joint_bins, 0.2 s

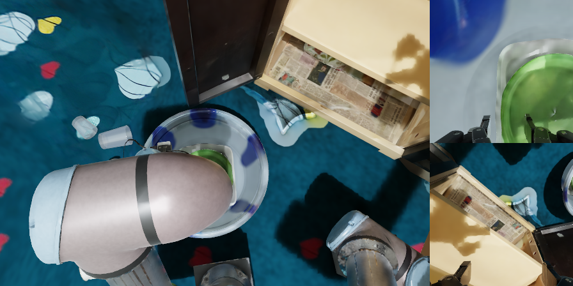R joints 45 -126 110 -93 -70 -42, 376 -274 622, 47 3 -88, -2 100 3, 87. L joints 91 -55 141 -176 -98 -175, 366 324 65, -1 -14 -99, -5 -99 15, 45. Camera 209 219 1101, 24 -4 -97, -14 -99 0

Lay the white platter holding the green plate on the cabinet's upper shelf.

128 128 128 128 128 128 255 127 138 127 119 128 127 133
